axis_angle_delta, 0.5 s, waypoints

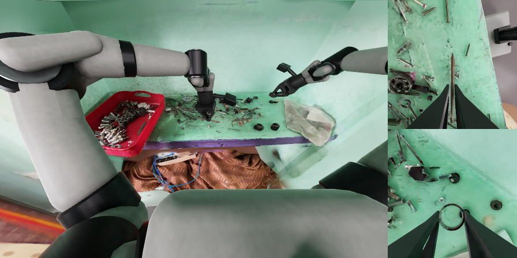R 633 -359 66, 43 39 -81, 66 -75 0, 36. L 461 -4 44, -6 -19 -98, -97 26 1, 8. Base. Camera 66 64 391, 69 -1 -72, 0 -100 1

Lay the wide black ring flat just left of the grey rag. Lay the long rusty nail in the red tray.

right position: -7.5 0.9 -0.3; rotation: 0.16 0.04 0.99 3.4; gripper: 2.7
left position: 0.1 5.6 1.4; rotation: 0.00 -0.04 1.00 13.2; gripper: 0.2
